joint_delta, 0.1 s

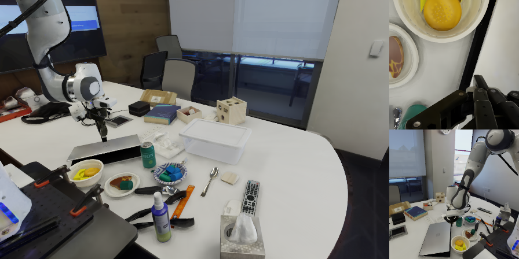R joints 16 30 5 -136 -11 165 53, 446 188 149, -3 0 -100, 40 92 -1, 0. Camera -45 -646 659, 73 49 -48, 54 -84 -3

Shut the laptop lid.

R541578473550489539531500
